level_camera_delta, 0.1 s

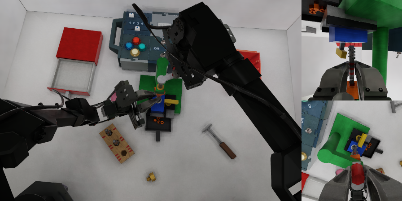R 75 509 235, 0 100 0, 34 0 -94, 18. L 29 669 216, 89 27 36, -38 1 93, 10. Camera 774, 1 96 29, 100 -1 0

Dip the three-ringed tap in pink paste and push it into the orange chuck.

R500511501500499500482 L500500500501500500490
